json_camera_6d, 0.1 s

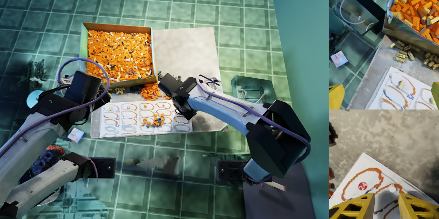R 90 -4 712, 14 15 98, 64 74 -20, 25. L -278 -35 628, -26 -20 94, 84 -52 13, 94. Camera 725, -1 -25 -97
{"right": {"position": [0.090, -0.004, 0.712], "rotation": [0.753, -0.657, -0.006, 0.643, 0.738, -0.205], "gripper": 0.025}, "left": {"position": [-0.278, -0.035, 0.628], "rotation": [-0.466, -0.832, -0.302, 0.844, -0.520, 0.129], "gripper": 0.094}}

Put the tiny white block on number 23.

{"right": {"position": [0.094, 0.000, 0.720], "rotation": [0.764, -0.646, 0.004, 0.632, 0.746, -0.209], "gripper": 0.025}, "left": {"position": [-0.278, -0.035, 0.628], "rotation": [-0.466, -0.831, -0.302, 0.845, -0.520, 0.128], "gripper": 0.094}}
